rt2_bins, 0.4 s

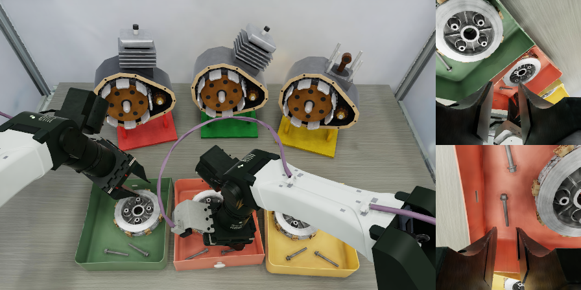R 242 -35 54, -12 25 -96, 98 18 -8, 21. L 327 174 141, 30 -21 -93, 75 -56 37, 31. Camera 4 0 709, 60 1 -80, 2 -100 0

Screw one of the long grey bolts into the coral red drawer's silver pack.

0 127 128 127 128 128 129 196 128 128 128 128 128 128 171
